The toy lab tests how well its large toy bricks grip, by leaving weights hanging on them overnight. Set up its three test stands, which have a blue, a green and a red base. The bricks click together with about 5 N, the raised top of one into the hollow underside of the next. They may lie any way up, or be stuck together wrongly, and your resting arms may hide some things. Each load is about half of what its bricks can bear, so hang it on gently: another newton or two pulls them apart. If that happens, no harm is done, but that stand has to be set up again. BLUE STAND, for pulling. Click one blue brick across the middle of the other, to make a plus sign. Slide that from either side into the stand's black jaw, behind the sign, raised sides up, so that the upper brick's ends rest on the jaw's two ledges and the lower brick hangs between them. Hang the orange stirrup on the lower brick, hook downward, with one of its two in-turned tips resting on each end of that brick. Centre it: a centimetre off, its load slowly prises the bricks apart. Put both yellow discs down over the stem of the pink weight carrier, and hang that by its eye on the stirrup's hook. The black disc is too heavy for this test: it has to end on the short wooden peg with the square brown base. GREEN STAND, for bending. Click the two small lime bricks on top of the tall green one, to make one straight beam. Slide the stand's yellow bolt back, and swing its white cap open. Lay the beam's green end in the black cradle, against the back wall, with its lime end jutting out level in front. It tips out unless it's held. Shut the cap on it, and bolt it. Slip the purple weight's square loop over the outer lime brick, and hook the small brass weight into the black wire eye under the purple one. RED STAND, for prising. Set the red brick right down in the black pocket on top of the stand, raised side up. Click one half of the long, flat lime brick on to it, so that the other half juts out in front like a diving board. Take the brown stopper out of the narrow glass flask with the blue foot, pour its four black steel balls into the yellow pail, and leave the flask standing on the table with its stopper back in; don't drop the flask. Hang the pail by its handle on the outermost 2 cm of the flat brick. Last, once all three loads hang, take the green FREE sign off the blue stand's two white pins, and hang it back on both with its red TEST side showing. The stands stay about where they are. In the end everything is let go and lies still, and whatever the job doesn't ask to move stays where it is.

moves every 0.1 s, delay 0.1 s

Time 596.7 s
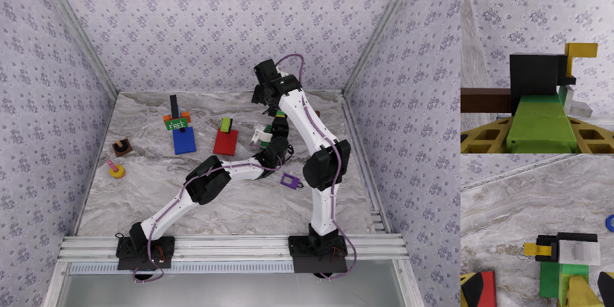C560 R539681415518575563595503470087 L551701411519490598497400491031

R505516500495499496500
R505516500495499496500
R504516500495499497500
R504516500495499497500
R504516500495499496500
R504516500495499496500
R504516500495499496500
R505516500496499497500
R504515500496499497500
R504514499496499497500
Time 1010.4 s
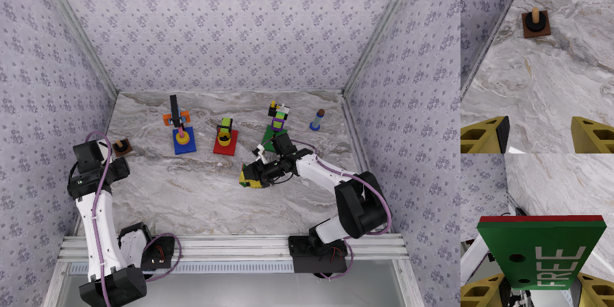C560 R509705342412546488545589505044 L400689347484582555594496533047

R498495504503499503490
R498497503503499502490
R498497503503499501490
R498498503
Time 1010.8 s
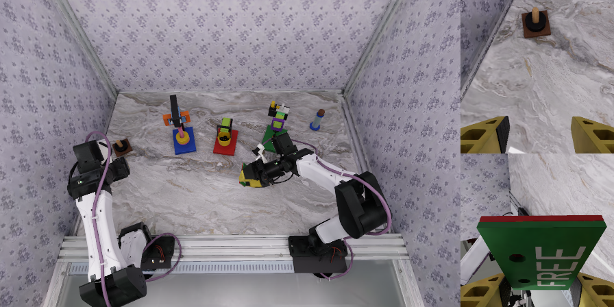C560 R509705342411544488544590506044 L400689347484582555594496533047

R498498503
R498498503
R498498503
R498498503
R498498503
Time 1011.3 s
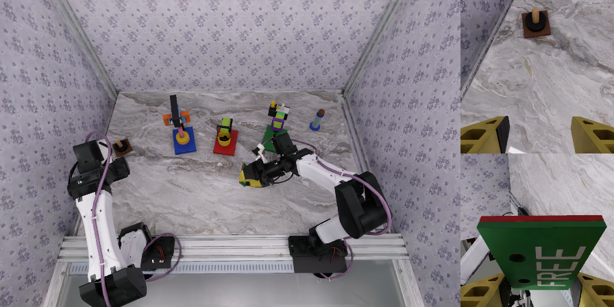C560 R509705342411544488544590507044 L400689347484582555594496533047

R498498503
R498498503
R499498503
R499498503
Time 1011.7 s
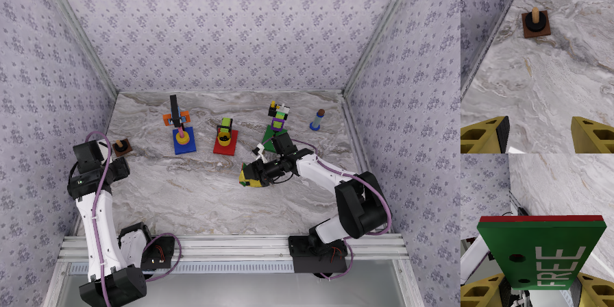C560 R508705342411544488544590508044 L400689347484582555594496533047

R499499502
hold
hold
L506503505501503498540
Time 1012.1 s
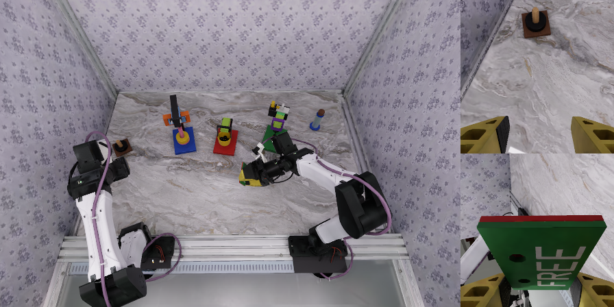C560 R508704343411544489543590509044 L400689347484582555594496533047

L511506509502506497540
L524507512504513495525
L536508513506520494506
L538506511506522495500
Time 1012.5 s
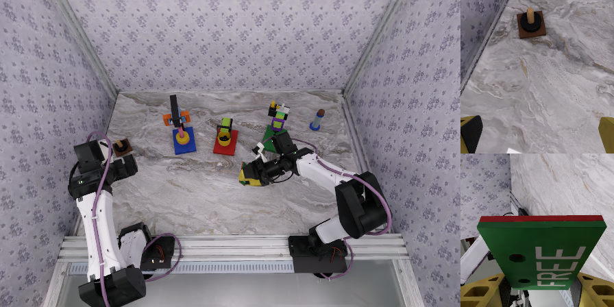C560 R508704343411544489543590509044 L403690348490582557596493526092

L534503509506521496500
L530502508506520497500
L529504507505520498500
L536504505506523497500
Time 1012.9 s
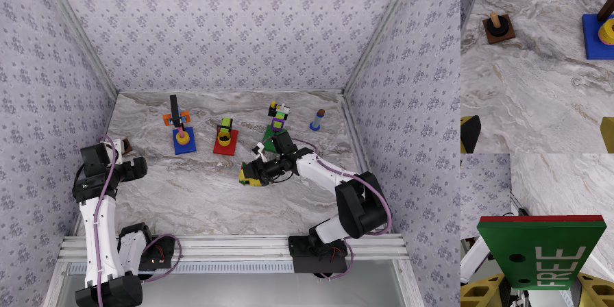C560 R508704343411544489543590509044 L411691350503579561599490509092

L543503504508526496500
L547502502509528495500
L549501500509529494500
L549500498510529494500
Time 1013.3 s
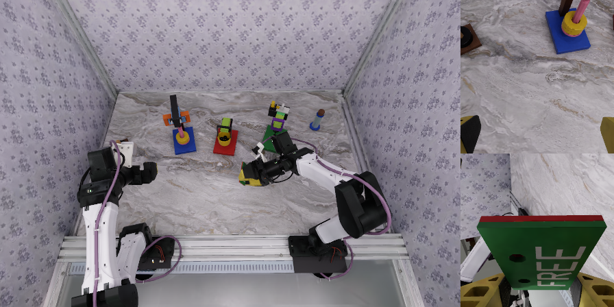C560 R508704343411544489543590509044 L422691350520575564598486485092

L549500495510530494500
L548499493510530493500
L547497492510530493500
L546499494509530493500
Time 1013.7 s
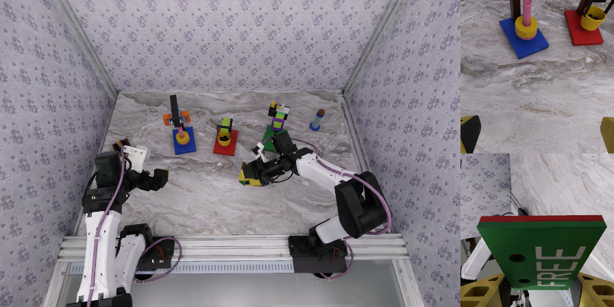C560 R508704343411544489543590509044 L433691349537569562591484463092

L546500495509530493500
L545499498510530492500
L544497499511530492500
L543496502511530492500
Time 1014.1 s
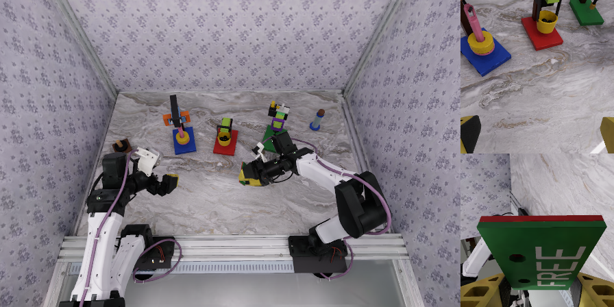C560 R508704343411544489543590509044 L446691348559560554575484436092

L543497504511530492500
L543499506511530491500
L543499507512530490500
L543500508513530490500
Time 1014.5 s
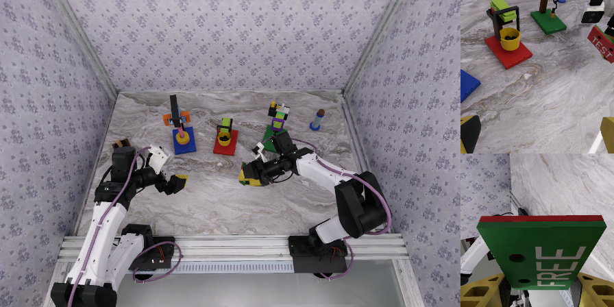C560 R508704343411544489543590509044 L458691351575553541556485418092

L542501509513529490500
L542504507514529489500
L541506505515529488500
L540509500515529487500
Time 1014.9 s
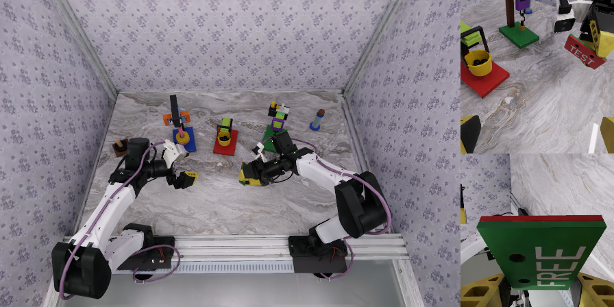C560 R508704343411544489543590509044 L469695357586545524533487406092

L539508496515530487500
L536511491515529487500
L534513486515529486500
L532516480515529485500
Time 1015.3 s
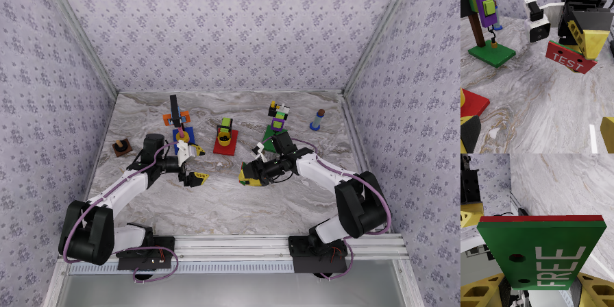C560 R508704343411544489543590509044 L479699358593536508511494401092

L529518476514529485500
L526517473513528485500
L523515472513525486500
L516509475510520489500
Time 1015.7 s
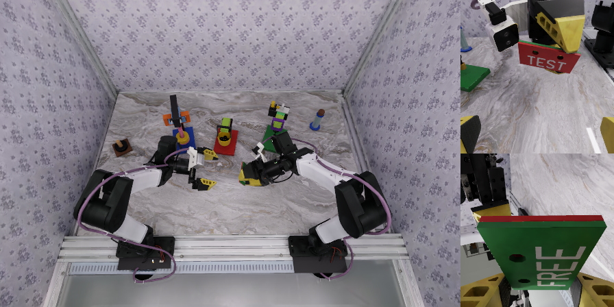C560 R508704343411544489543590509044 L490707355596524487485506401092

L515501482508515491500
L514496488507512492500
L515497491504511494500
L513497495501507496500
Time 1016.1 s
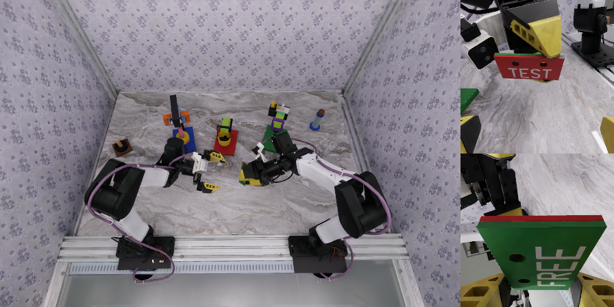C560 R508704343411544489543590509044 L495707353596519479476516404092

L511495499500504497500
L509496500500502499500
L509498502499501500500
L509500503498499501500
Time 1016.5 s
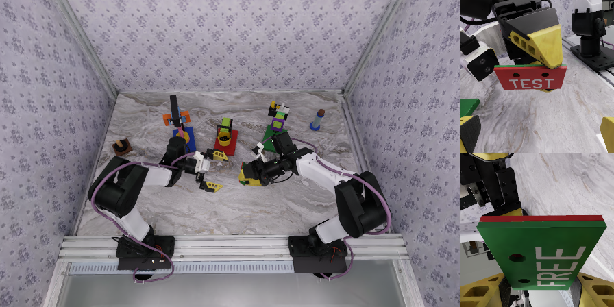C560 R508704343411544489543590509044 L497704354596517479475520405092

L509502504497498501500
L508503502497499501500
L506503501
L505504500
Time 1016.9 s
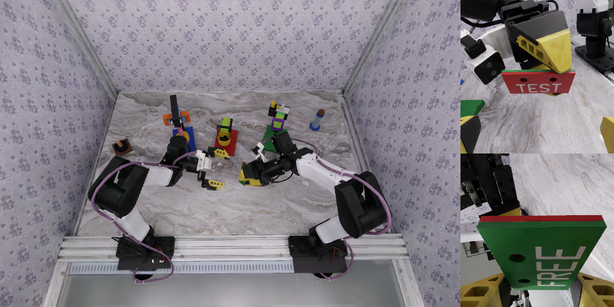C560 R508704343411544489543590509044 L498703355597518481478520405092

L505505499
L505505499
L505505498
L504505498497501501500
L504505498497501501500
L504506498497501501500
L504505498497501501500
L504505498497501501500
L504505498497501501500
L504505497497502501500
L504505497497502501500
L504505498497501501500
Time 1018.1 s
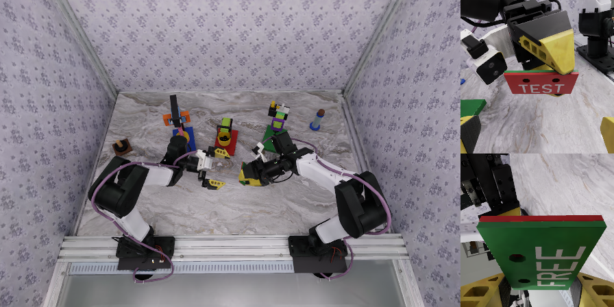C560 R508704343411544489543590509044 L498703355597518482478520405092

L503506498497501501500
L503506498497501501500
L503506498497501501500
L503505498497501501500
L503505498497501501500
L502504499
L501503499
